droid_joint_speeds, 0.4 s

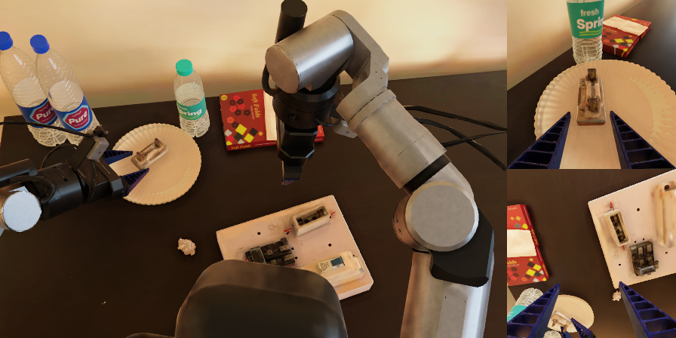R joints -120 -34 77 -50 -113 99 38, 442 -22 175, 0 3 -100, -98 -17 0, 79. L joints -6 62 4 -104 97 42 131, 480 279 37, 70 -57 -43, -63 -78 0, 54. Camera -41 -34 994, 49 7 -87, 14 -99 0

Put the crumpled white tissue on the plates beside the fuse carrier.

[0.00, 0.00, 0.00, 0.00, 0.00, 0.00, 0.00, 0.23, 0.06, 0.11, 0.12, -0.09, 0.06, 0.05, -0.10, 0.44]
